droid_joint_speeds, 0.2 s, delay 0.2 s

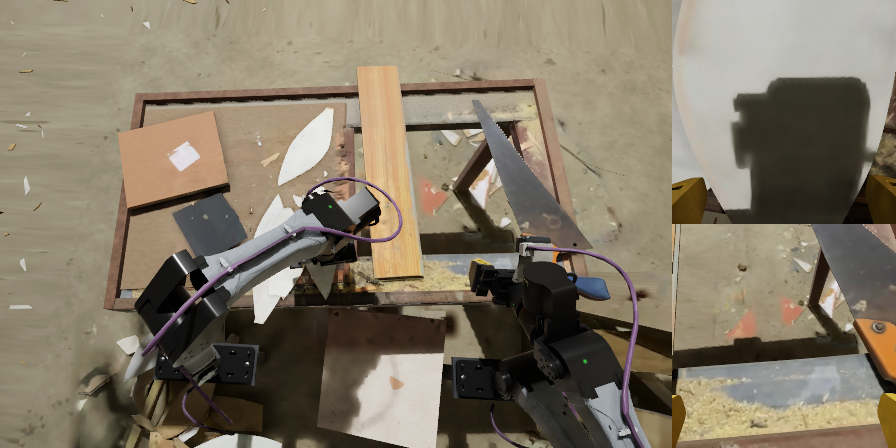R joints 20 33 30 -43 14 14, 210 -276 139, 71 0 -70, 0 -100 0, 93. L joints -48 105 77 -65 -6 -59, 227 83 72, 4 11 -99, 20 -97 -10, 78. Camera 32 38 898, 30 2 -95, 6 -100 0

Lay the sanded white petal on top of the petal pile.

[0.00, 0.00, 0.00, 0.00, 0.00, 0.00, 0.00, 0.18, -0.32, -0.35, 0.01, 0.01, 0.19, 0.22]
